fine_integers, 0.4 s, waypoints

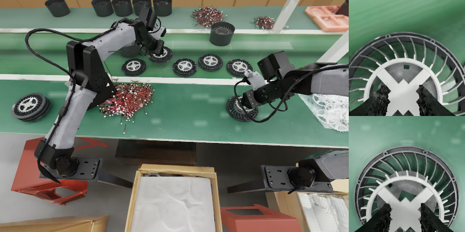R 284 -268 54, 35 16 -92, 41 -91 0, 31. L 601 126 59, 55 -25 -80, -41 -91 1, 31. Camera -85 0 557, 50 5 -86, 5 -100 -3
28377,-26810,5433,-29338,-6232,-5928,3096,60060,12560,5872,27871,-5952,9382,3104

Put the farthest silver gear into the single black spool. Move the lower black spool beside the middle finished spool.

28726,-26702,3412,-29321,-6354,-5954,0,60071,12660,3184,27871,-5982,9366,0
